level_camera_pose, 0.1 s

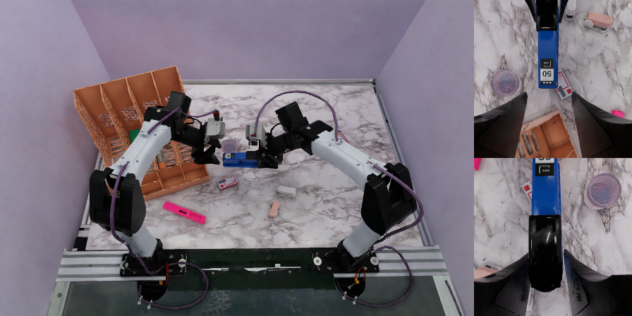R 84 828 446, -74 67 2, 4 1 100, 37. L -46 789 449, 84 55 -3, -4 0 -100, 56. Camera 961, 1 88 48, 100 -2 0
R521707361426567502504501600037 L488697362584555497496500400056

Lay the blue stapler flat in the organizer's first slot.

R521707362427568503504501600000 L491702362584554495495499400055
